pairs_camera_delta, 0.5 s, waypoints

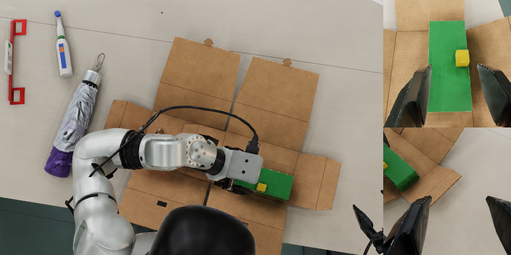R 321 135 785, -36 -58 73, 90 -43 9, 56. L 121 99 859, 74 35 57, -29 94 -19, 46. Camera 922, 0 -22 -98

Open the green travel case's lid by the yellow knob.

R: position x=+0 y=+0 z=+0 rotation rx=+0.1 ry=+0.1 rz=+0.0 grip=+1 | L: position x=+5 y=+9 z=-17 rotation rx=+1.9 ry=-10.0 rz=+1.3 grip=-15
